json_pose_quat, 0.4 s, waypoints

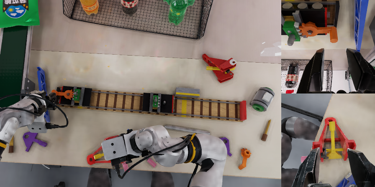R 163 43 117, -18 58 -80, 96 29 0, 37. L 325 263 102, 51 -2 -86, 4 100 0, 29. Camera 139 -29 850, 26 1 -97, 3 -100 0
{"right": {"position": [0.163, 0.043, 0.117], "rotation": [0.255, -0.564, -0.763, -0.189], "gripper": 0.037}, "left": {"position": [0.325, 0.263, 0.102], "rotation": [0.262, 0.021, 0.965, -0.003], "gripper": 0.029}}

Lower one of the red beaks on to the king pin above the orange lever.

{"right": {"position": [0.138, 0.036, 0.095], "rotation": [0.222, -0.547, -0.792, -0.151], "gripper": 0.036}, "left": {"position": [0.325, 0.263, 0.103]}}
